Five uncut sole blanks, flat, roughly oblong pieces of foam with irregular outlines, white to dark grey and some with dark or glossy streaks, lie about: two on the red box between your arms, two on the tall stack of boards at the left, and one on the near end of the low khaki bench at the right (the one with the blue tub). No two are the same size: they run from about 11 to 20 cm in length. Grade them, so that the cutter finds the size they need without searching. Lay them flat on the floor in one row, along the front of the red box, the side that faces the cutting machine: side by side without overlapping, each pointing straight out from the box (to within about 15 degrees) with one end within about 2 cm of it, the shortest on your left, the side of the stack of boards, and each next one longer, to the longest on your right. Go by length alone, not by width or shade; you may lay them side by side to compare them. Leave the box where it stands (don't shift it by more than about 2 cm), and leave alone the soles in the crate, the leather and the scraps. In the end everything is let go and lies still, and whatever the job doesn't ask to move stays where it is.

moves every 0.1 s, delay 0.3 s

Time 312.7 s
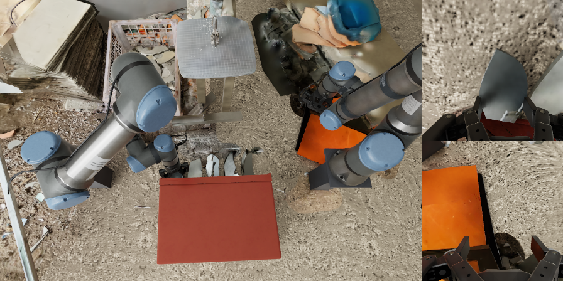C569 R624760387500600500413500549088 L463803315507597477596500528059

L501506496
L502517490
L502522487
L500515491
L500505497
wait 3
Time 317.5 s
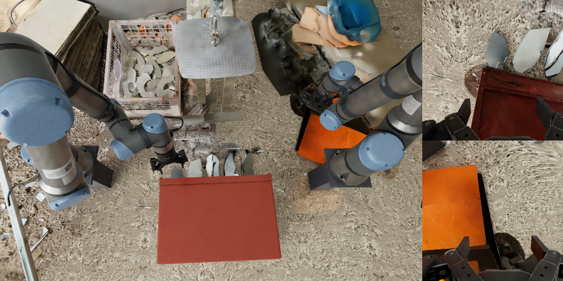C569 R624760387500600500413500549088 L463762314509596472596500529088

done
